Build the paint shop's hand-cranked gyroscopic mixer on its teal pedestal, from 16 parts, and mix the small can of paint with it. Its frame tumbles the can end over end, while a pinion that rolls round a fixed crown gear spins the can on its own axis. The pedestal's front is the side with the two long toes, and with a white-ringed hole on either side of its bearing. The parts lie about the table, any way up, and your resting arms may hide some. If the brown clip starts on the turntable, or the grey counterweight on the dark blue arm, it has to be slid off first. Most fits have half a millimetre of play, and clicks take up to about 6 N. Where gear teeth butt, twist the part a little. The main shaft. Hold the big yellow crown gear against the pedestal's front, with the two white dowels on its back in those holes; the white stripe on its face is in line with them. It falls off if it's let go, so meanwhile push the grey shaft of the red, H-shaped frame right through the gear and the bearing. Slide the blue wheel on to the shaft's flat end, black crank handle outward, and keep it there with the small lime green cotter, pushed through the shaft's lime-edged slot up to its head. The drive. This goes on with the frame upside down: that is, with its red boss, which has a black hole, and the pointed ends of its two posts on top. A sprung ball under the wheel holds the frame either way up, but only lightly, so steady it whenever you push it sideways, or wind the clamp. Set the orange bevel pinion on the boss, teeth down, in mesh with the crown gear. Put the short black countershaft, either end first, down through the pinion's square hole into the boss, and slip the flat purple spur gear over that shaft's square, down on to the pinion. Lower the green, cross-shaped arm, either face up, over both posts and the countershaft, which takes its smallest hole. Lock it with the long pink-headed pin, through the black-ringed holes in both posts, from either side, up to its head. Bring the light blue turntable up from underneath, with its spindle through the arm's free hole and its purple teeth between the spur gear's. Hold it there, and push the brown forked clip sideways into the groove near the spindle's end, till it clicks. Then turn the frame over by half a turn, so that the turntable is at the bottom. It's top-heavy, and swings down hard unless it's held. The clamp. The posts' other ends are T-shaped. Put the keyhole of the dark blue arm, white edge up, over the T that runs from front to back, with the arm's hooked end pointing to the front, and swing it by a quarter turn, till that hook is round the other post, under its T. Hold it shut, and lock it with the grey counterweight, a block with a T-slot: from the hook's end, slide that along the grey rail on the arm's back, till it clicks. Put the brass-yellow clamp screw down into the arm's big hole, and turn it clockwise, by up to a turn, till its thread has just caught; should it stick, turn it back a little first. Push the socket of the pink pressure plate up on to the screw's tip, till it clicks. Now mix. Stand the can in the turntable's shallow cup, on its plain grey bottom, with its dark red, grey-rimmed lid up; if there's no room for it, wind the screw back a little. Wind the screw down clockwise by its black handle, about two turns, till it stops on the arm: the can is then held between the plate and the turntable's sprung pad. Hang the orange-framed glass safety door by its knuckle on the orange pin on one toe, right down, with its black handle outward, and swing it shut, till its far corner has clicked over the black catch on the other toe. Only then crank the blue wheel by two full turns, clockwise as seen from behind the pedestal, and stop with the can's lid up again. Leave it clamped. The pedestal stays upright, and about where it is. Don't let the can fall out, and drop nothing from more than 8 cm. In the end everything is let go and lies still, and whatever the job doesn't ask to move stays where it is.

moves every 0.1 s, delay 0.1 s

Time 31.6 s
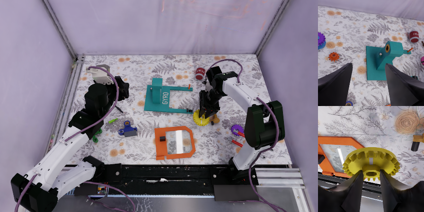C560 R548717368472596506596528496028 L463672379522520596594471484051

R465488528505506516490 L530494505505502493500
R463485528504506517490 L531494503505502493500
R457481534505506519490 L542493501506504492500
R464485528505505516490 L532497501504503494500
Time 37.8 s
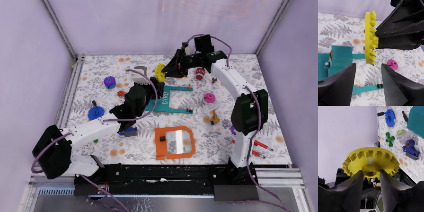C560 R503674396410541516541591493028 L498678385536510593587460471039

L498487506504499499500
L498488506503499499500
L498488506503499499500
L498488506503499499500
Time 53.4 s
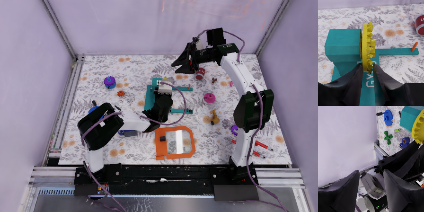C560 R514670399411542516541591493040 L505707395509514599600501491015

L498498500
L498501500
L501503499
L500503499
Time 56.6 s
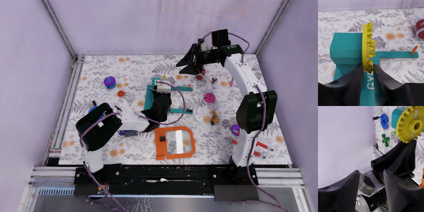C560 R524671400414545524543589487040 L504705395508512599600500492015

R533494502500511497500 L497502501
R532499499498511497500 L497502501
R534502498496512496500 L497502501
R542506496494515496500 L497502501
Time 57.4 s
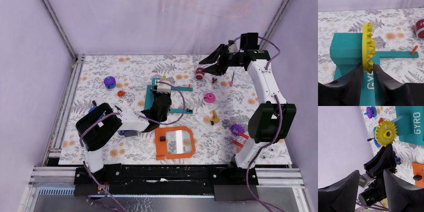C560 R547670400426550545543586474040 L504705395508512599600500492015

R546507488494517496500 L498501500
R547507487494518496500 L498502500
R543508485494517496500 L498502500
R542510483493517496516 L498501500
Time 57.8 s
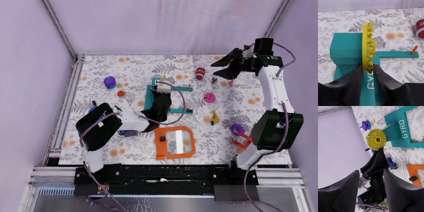C560 R562671397438555556541584464040 L504705395508512599600500492015

R541511481493517497516 L498502500
R540512481493517497511 L498501500
R539514478493518497500 L498502500
R538514477493518497500 L498501500
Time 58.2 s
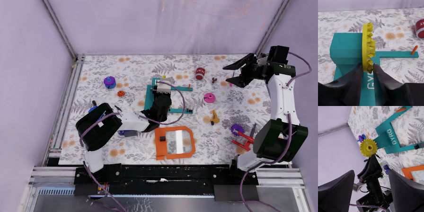C560 R575673391451559564536581454056 L504705395508512599600500492015

R535514477493517498500 L498501500
R535515476492517498500 L498501500
R534517474492518498500 L498501500
R531518475492517499500 L498501500
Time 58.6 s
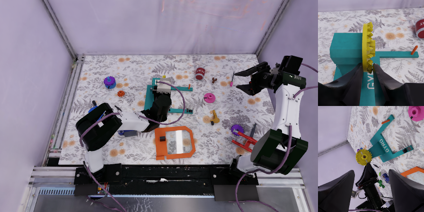C560 R585675384463562569531578446056 L504705395508512599600500492015

R530519472491518499500 L498501500
R529519471492518499500 L498501500
R526519472492517499500 L498501500
R525521469491517499500 L498501500
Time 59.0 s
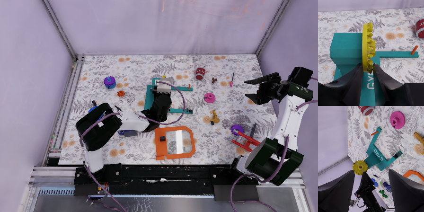C560 R596680374480567571520574436056 L504705395508512599600500492015

R525521468491518500500 L498501500
R523522470491517500500 L498501500
R521524468491518501500 L498501500
R520525466491518501500 L498501500
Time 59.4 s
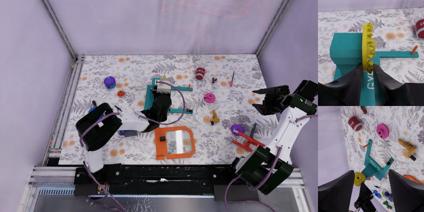C560 R603685365494571570510570430056 L504705395508512599600500492015

R517523469491516501500 L498501500
R516524467491518501500 L498501500
R515526466491518502500 L498501500
R513526468491517502500 L498501500
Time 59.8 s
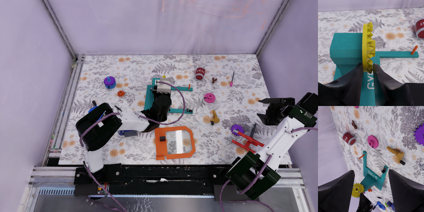C560 R609690355507574566498567426056 L504705395508512599600500492015

R512527466491518503500 L498501500
R510528465491518503500 L498501500
R508527468491517503500 L498501500
R507528466491518503500 L498501500
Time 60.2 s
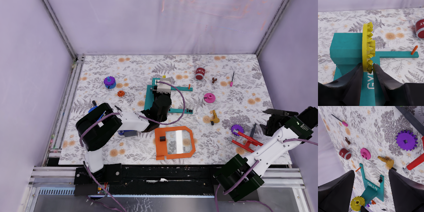C560 R613697344520578560483563424056 L504705395508512599600500492015

R505528467491518504500 L498501500
R504528469491516504500 L498501500
R503527471491516505500 L498501500
R500524476492513505500 L498501500
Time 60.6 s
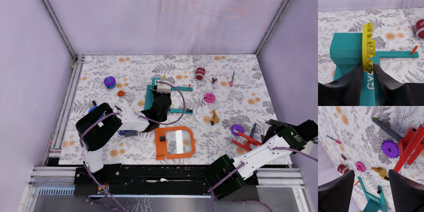C560 R614703336530581551471559424056 L504705395508512599600500492015

R500522478493512506500 L498501500
R499520480494510506500 L498501500
R499517483495509505500 L498501500
R497515487495506505500 L498501500
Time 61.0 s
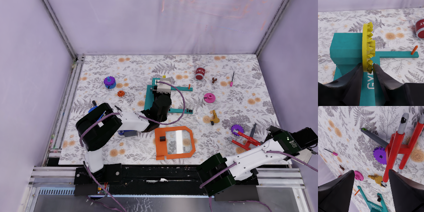C560 R615707330534583545462556426056 L504705395508512599600500492015

R496514489495505505500 L498501500
R497513490496505505500 L498501500
R497513489496505505500 L498501500
R497513489496506505500 L498501500
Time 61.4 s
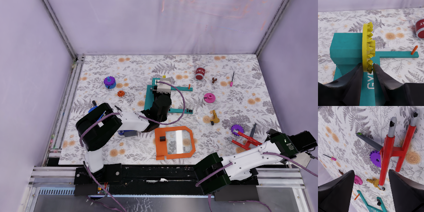C560 R615709328536583542459555427056 L504705395508512599600500492015

R497512491496505505500 L498501500
R497510493496503505500 L498501500
R497508495497502505500 L498501500
R497507496497502505500 L498501500
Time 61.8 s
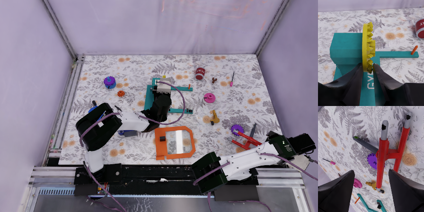C560 R615711326538584540457554428056 L504705395508512599600500492015

R497507497498501505500 L498501500
R497506497498501505500 L498501500
R496506497498501505500 L498501500
R496506498498501505500 L498501500
R497505498498500503500 L498501500
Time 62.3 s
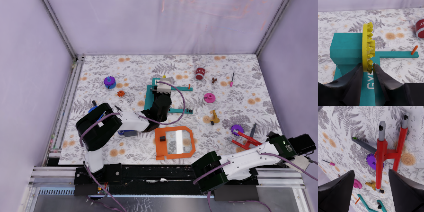C560 R615711326536585539455552428056 L504705395508512599600500492015

R499503499 L498501500
L498501500
L498501500
L498501500
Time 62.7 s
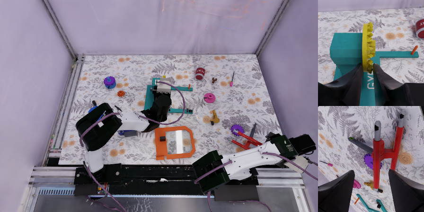C560 R614712325535586537453550427056 L504705395508512599600500492015

L498501500
R500506503500500500488 L498501500
R500513506500499500488 L498501500
R501520510500499499491 L498501500
R505520512 L498501500
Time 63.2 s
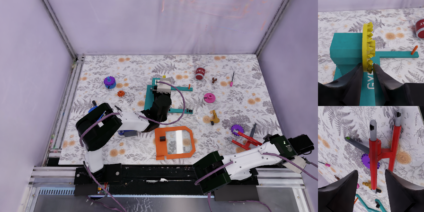C560 R612717326531588536452547426044 L504705395508512599600500492015

R509515512502501496500 L498501500
R512507510503502494500 L498501500
R513504509503502494500 L498501500
R512503509502501494500 L498501500
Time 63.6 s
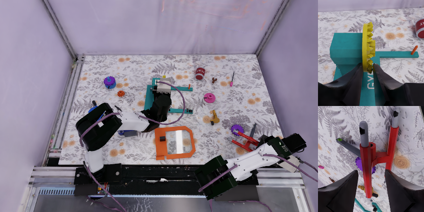C560 R612722327530588536452547426044 L504705395508512599600500492015

R510504509502501495500 L498501500
R509504509502500496500 L498501500
R508503507502501496500 L498501500
R508503507502501496500 L498501500
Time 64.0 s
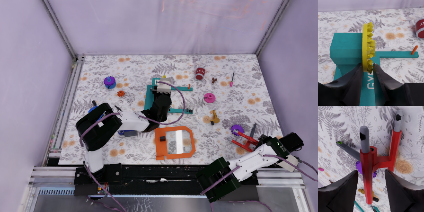C560 R613725329531588536452547426044 L504705395508512599600500492015

R508503508502500496500 L498501500
R507501507502500496500 L498501500
R508498506502500496500 L498501500
R507496505502500496500 L498501500
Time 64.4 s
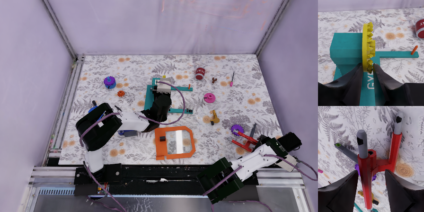C560 R613727330532588536452548426044 L504705395508512599600500492015

R507496505502500496500 L498501500
R506496504502500496500 L498501500
R505496504502500497500 L498501500
R504497503501500497500 L498501500
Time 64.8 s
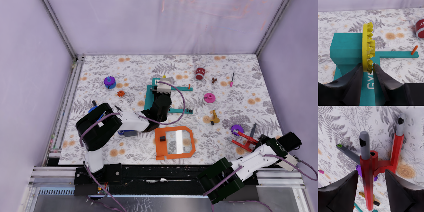C560 R614727330533587537453549427044 L504705395508512599600500492015

R503497502 L498501500
R502498502 L498501500
L498501500
L498501500
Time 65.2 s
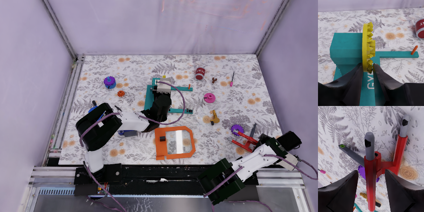C560 R614726331534586537454550427044 L504705395508512599600500492015

L498501500
L498501500
L498501500
R500500500500499500460 L498501500
R500500500500499500460 L498501500
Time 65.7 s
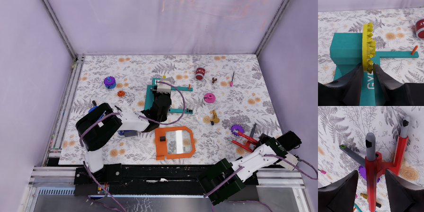C560 R615726331535586537453550427032 L504705395508512599600500492015

R500500500500499500469 L498501500
R500499500501500500487 L498501500
R500499500501500500487 L498501500
R500499500501500500487 L498501500
R500488500 L498501500
R500476500 L498501500
R500466500 L498501500
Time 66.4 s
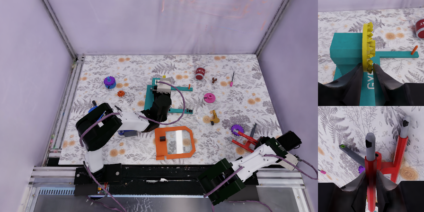C560 R614726331534587537453549427014 L504705395508512599600500492015

R501457501 L498501500
R501467500 L498501500
R498481499 L498501500
R496492498 L498501500
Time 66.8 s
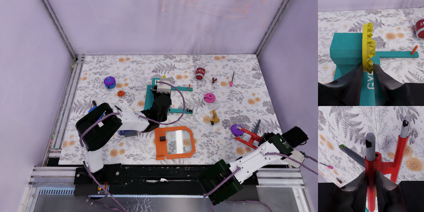C560 R615716331536585537455551427014 L504705395508512599600500492015

R497494499 L498501500
R499493501 L498501500
R501492501 L498501500
R501492502 L498501500
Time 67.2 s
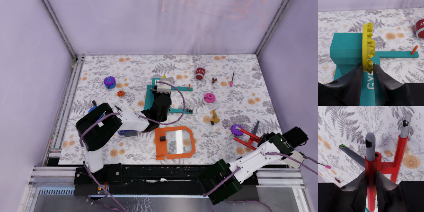C560 R614717330534587536454549426014 L504705395508512599600500492015

R501493502 L498501500
R500496502 L498501500
R499498502 L498501500
L498501500
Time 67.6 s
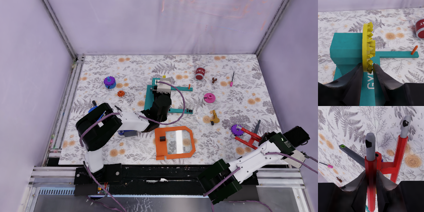C560 R615715330535586537454550427014 L504705395508512599600500492015

L498501500
L498501500
L498501500
L498501500
R501499506501496498490 L498501500
R501497511502492496490 L498501500
R502493520504486492490 L498501500
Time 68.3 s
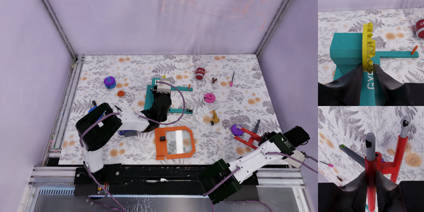C560 R614715331534586538454550426014 L504705395508512599600500492015

R503489529507480487490 L498501500
R504486535509476484490 L498501500
R505484537510475482490 L498501500
R503485537510475482490
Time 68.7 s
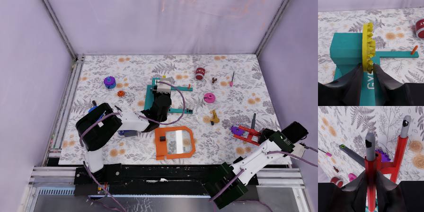C560 R614712339533581549475558422014 L504705395508512599600500492015

R501485537510475482490 L498501500
R499484537511475482490 L498501500
R497485537511475482490 L498501500
R494484536512475481490 L498501500
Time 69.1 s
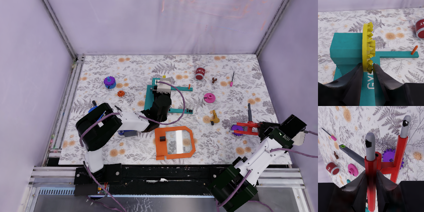C560 R613708348530572562501565424014 L504705395508512599600500492015

R492484536512475481490 L498501500
R489484535513475481490 L498501500
R488486534513476481490 L498501500
R485486532513476481490 L498501500
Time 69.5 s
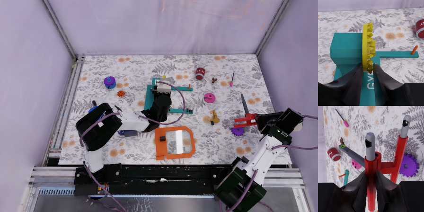C560 R610703358523562575528570434014 L504705395508512599600500492015

R483485531514476481490 L498501500
R482484531514476481490 L498501500
R480483530515477481490 L498501500
R478483528515477481490 L498501500
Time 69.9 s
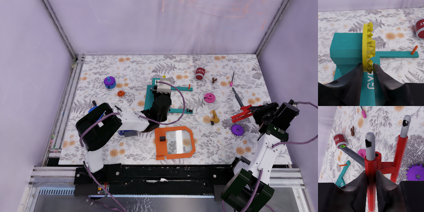C560 R604699366513551585552570450014 L504705395508512599600500492015

R476482527516477480490 L498501500
R475481525517478480490 L498501500
R474481524518478480490 L498501500
R472480521518478481490 L498501500
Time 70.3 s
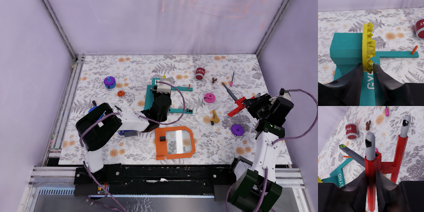C560 R596694373500540592571565472014 L504705395508512599600500492015

R472479520519478481490 L498501500
R470478518520479481490 L498501500
R469478516521479481490 L498501500
R467478514521480481490 L498501500
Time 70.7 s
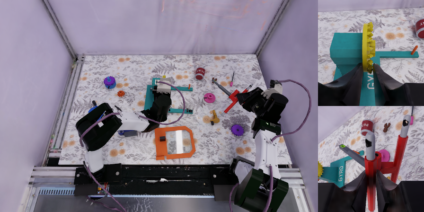C560 R587689379485528595583556497014 L504705395508512599600500492015

R466478512522480482490 L498501500
R466480513523480482490 L498501500
R466482513523481482490 L498501500
R466492520523482483490 L498501500
